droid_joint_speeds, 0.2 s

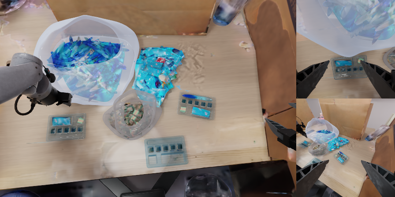R joints 13 57 -8 -129 53 31 50, 251 -394 330, 74 31 -59, 40 -92 2, 82. L joints -11 -44 46 -86 -137 46 29, 436 280 95, 5 3 -100, -14 -99 -4, 82. Camera 94 -31 848, 41 -4 -91, -10 -99 0

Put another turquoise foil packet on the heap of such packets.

[0.00, 0.00, 0.00, 0.00, 0.00, 0.00, 0.00, 0.01, -0.02, -0.03, 0.28, 0.00, -0.22, -0.20, -0.05, 0.00]
